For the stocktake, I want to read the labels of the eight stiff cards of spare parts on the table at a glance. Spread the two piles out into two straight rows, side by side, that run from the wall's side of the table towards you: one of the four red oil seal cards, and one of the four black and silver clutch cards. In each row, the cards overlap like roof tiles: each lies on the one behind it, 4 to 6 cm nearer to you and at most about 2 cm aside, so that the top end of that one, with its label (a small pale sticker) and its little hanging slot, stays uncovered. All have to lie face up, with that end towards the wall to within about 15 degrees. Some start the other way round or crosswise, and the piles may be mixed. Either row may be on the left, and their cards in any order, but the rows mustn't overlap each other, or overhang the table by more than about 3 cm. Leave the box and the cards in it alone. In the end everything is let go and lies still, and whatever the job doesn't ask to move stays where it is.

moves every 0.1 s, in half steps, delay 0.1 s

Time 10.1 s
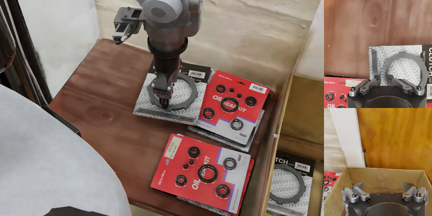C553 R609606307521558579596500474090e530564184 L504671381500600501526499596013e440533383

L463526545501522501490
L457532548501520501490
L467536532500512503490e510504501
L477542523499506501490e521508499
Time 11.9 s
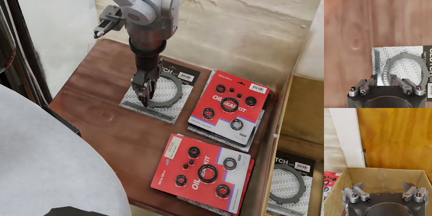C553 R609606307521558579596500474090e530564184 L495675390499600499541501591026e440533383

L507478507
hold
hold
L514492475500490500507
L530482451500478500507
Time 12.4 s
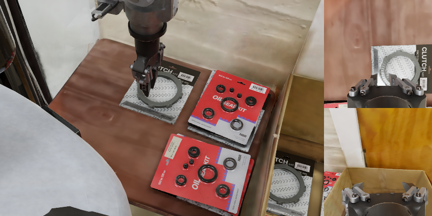C553 R609606307521558579596500474090e530564184 L497672390501600500539500592027e437530381

L527482456500486500505
L530490459501488501508e533486468
L536496448501484501508e544488462
L541496439501484499505
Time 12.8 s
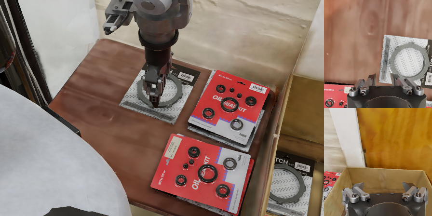C553 R609606307521558579596500474090e530564184 L502670380500600500526500597037e442528377

L526496463501490499500
L524498462501492501507
L534500449500484500507
L543500438500484500505e534506483
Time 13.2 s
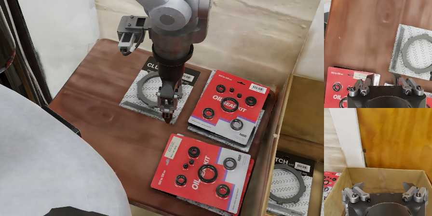C553 R609606307521558579596500474090e530564184 L509670369500600500514500599045e449527371

L527498465501490499500e513512507
L528500458499490499507
L533500445500484500507
L540500441500486500505e525526514
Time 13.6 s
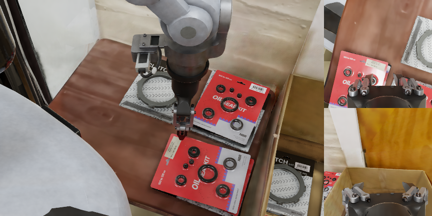C553 R609606307521558579596500474090e530564184 L515669360500600501503499600052e454528370

L528500458499492499500e510528530
L523500463499492499500
L521500465500490500500
L521500468500492500500e513526521
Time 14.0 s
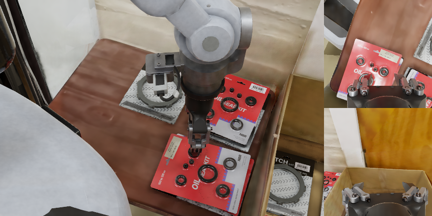C553 R609606307521558579596500474090e530564184 L520669352500600501496499600053e458532372

L518500473497494500500e508528525
L516500476497496500500
L513500482499496499500
L510500484e503526525
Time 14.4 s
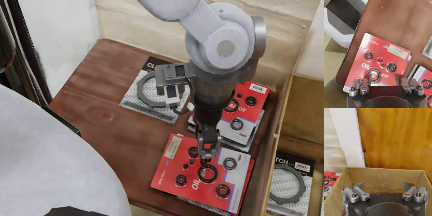C553 R609606307521558579596500474090e530564184 L523669348500600500492500600053e460536374

L510500487500496500500e500534537
L511500480
L511500483499496499500
L507500490e500528528
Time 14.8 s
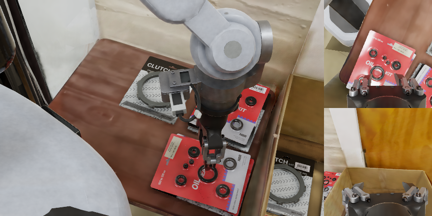C553 R609606307521558579596500474090e530564184 L524669346500600500490500599053e460540378

L503500497e497530531
L500502492
hold
hold
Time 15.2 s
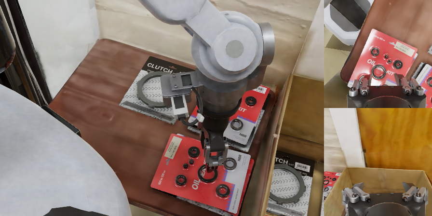C553 R609606307521558579596500474090e530564184 L525669345500600501489499599053e461543381

hold
L506520489
L509538477
L504542482e521560530
L500536497e507566544
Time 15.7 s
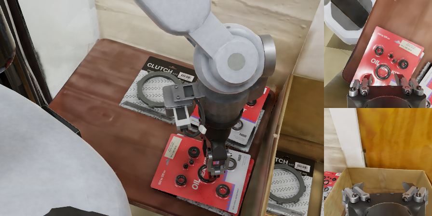C553 R609606307521558579596500474090e530564184 L526675343500600502490498599053e463547382

L501524493
L501514496
L503504500499500501460e497522517
L501502501499500501460e496520516
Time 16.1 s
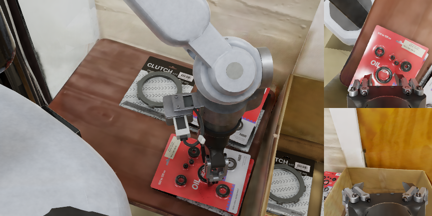C553 R609606307521558579596500474090e530564184 L526678342500600500489500599047e464554386

L501500499499500499460
L501500499499500499461
L501500499500500500461
L501500499500500500461
